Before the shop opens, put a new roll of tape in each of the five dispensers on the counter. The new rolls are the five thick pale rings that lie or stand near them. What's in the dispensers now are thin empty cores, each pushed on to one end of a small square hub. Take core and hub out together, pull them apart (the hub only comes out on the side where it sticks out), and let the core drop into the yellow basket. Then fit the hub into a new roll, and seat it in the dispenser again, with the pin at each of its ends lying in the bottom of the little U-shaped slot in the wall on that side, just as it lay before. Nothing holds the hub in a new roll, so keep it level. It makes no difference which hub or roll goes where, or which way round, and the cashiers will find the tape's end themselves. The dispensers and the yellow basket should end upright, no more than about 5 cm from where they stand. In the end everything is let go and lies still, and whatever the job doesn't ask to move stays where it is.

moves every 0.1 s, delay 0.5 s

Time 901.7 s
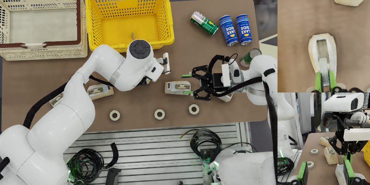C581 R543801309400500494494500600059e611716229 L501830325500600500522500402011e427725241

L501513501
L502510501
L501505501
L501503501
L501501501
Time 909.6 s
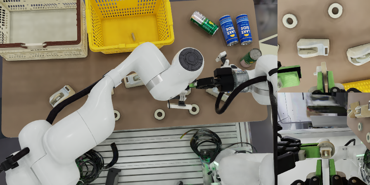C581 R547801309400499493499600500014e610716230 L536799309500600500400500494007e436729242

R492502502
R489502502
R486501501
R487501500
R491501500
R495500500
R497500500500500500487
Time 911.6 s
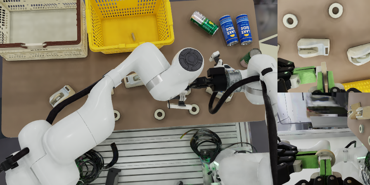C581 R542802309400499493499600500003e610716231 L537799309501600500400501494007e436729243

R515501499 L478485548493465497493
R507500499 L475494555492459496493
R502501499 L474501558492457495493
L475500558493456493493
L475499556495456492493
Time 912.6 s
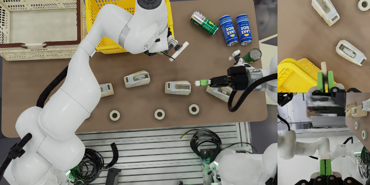C581 R561802311400499494499600500003e612716234 L517791347518598492457500410007e434735257

L495501518501485497493
L497501509501494498493
hold
hold
hold
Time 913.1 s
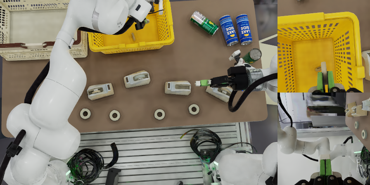C581 R561802311400499493499600500003e612716235 L504791373532595508524500403007e430736261

hold
hold
hold
L501499500500500500517
L501499500500500500517
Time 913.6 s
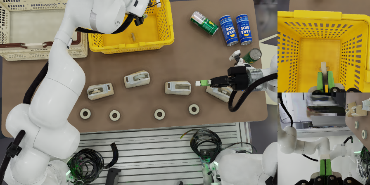C581 R561802311400499493499600500003e612716235 L504791375533594510529500404007e429736261

L499495496500500501517
L497493493499500501508
L492482477499501503540
L487475465499502504539
L481487448499504506539
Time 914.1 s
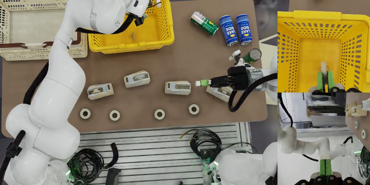C581 R561802311400499493499600500003e612716235 L504791375533594510529500404015e429735260

L478507440498504507531
L478536438498504507523
L480546439500504506514
L478553439500504506506
L478552438500504506500
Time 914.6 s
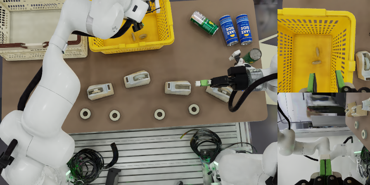C581 R561802311400499493499600500003e612716235 L499782361528596508526500403040e424729251

L479551439500505507500
L479551439500505507500
L480551439501504506500
L479551440501504506500
L480548443501504506500
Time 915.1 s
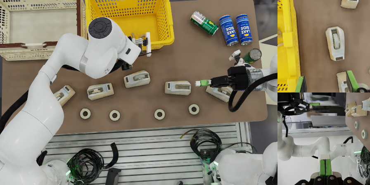C581 R561802311400499493499600500003e612716235 L488806328517599502518499402063e409719231

L482545447501504506500
L487533461501503504500
L490524472501502503500
L496508490
L500501498
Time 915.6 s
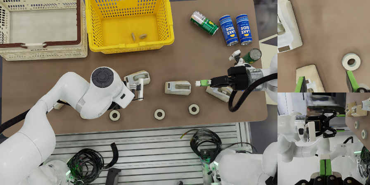C581 R561802311400499493499600500003e612716235 L477833296505600499509499400063e399717219

L501497502
hold
hold
hold
hold
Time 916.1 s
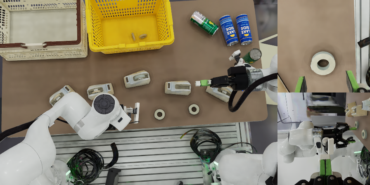C581 R561802311400499493499600500003e612716235 L473844283501600500506500400063e396717215

hold
hold
L501502500
L501504500
L502511500
L502517501
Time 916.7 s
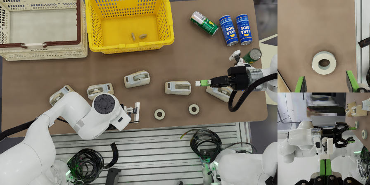C581 R561802311400499493499600500003e612716235 L473843283500600500506500400063e397717216

L502521501
L501521501
L501518500
L501515501
L501509501
L501505501
L500503500500500500460
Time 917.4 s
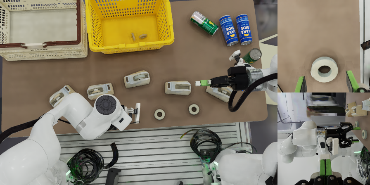C581 R561802311400499493499600500003e612716235 L473851283500600500506500400063e401717219

L500503500500500500460
L500502500500500500460
L501502501500500500460
L501501501500500500460
L501501501500500500460
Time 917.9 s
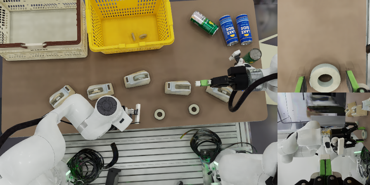C581 R561802311400499493499600500003e612716235 L473855283500600500506500400061e404717221

L500495500500500500460
L500489500
L504472502500500497490
L508459503500500494490
L518447505500500486490
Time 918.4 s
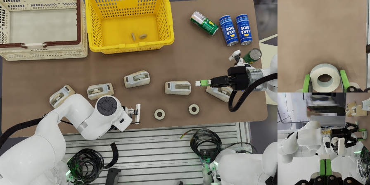C581 R561802311400499493499600500003e612716235 L473855283500600500506500400043e403717221

L526444507500500480490
L533443511500501474490
L537444513501501472490
L540447514501501470490
L541450513501501470490
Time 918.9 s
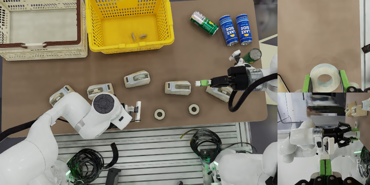C581 R561802311400499493499600500003e612716235 L477840286509600502507501400043e395717216

L540462514501501470490
L540473514501501470490
L538487513501501472490
L525496509501500482490
L521495509501500484490e494512542
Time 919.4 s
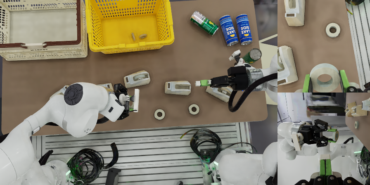C581 R561802311400499493499600500003e612716235 L497810294557582504507501400043e380720216

L516496507501501486490e495512536
R493500500 L520495509501501483490
R493500500 L519501507500500486490
R487500499 L529498512500499478490
R473499498 L533500514502500475490
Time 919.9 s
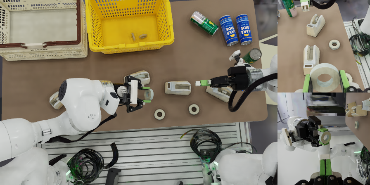C581 R561802311400499493499600500003e612716235 L512803300584554506506501400043e375725237

R457499496 L539496519502499470490e536501523
R457500497 L532499518502498476490e540494512
R469499499 L523500512502499484490
R487499500 L512498504501500493490
R495500499 L502500503e508497498
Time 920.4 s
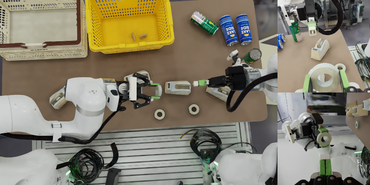C581 R556802310400498493498600500003e612716234 L524802303597525504505499400043e375732255

L498499501e504495494
hold
hold
hold
hold
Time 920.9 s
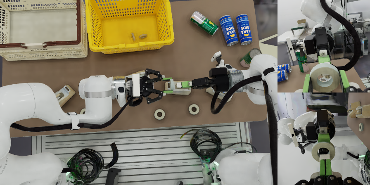C581 R543802309400499493499600500003e610716231 L533802309600500506506501400043e387732261

hold
hold
R498498501
R497497502
R493498502
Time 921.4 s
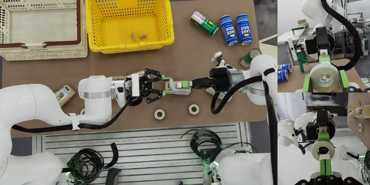C581 R543802309400499493499600500003e610716230 L533801308600500506506500400043e387731260

R491499501
R489500500
R489500500
R491500500
R494500500
R498500500
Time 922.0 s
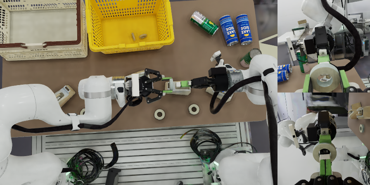C581 R541801309400499493499600500003e609716230 L533801309600500506506500400043e387731260

hold
hold
hold
hold
R499500500
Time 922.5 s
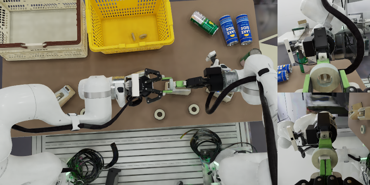C581 R537801309400499493499600500003e609716229 L533801308600500506506500400043e387731260

R498500500
R496500500
R494500500
R495500500
R497500500
R499500501500500500514
R499501500500500500510
R500501500500500500509
hold
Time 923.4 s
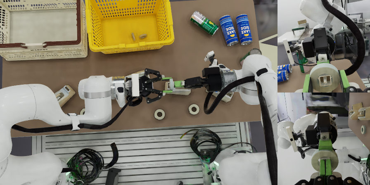C581 R535801309400499493499600500003e609716229 L533801308600500506506500400043e387731260

R502500501
R504500501
R511500501500500499500
R518499500
R521495500501500493500
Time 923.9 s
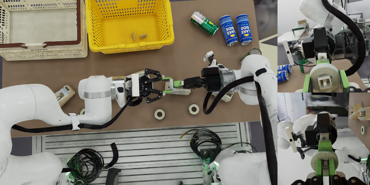C581 R535801309400499493499600500012e609716229 L533801308600500506506500400043e387731260

R520493500501500487500
R512488500501500478511
R505487499501499474511
R498488499501499471509
R496490499501500471500
